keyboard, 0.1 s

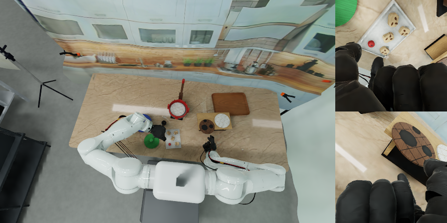R 319 1240 337, 2 1 100, 0 -100 1, 36, tips -33 -111 188, -14 -162 203, -24 -119 108, -11 -113 98, 0 -120 88. L -34 1215 334, 1 100 0, 100 -1 -7, 26, tips -41 135 200, -32 162 194, -32 128 106, -16 126 95, -5 130 83. Camera 1332, 1 92 40, 100 -1 0

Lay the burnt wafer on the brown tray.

R> d1 f2 w2 x1 L> z3
